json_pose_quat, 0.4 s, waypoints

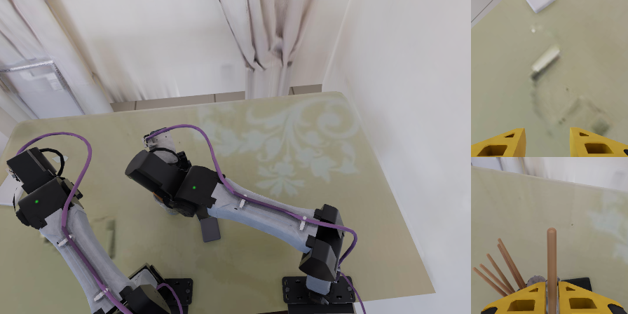R 269 169 301, 76 34 -55, 38 -92 -4, 3. L 173 447 273, 24 62 -75, 77 -59 -24, 24. Camera -93 -16 915, 51 2 -86, -1 -100 -2
{"right": {"position": [0.269, 0.169, 0.301], "rotation": [0.109, -0.864, -0.164, -0.463], "gripper": 0.003}, "left": {"position": [0.173, 0.447, 0.273], "rotation": [0.252, -0.856, -0.376, -0.251], "gripper": 0.024}}

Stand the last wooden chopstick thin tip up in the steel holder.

{"right": {"position": [0.273, 0.200, 0.326], "rotation": [0.127, -0.823, -0.184, -0.522], "gripper": 0.000}, "left": {"position": [0.164, 0.460, 0.281], "rotation": [0.247, -0.860, -0.384, -0.228], "gripper": 0.025}}
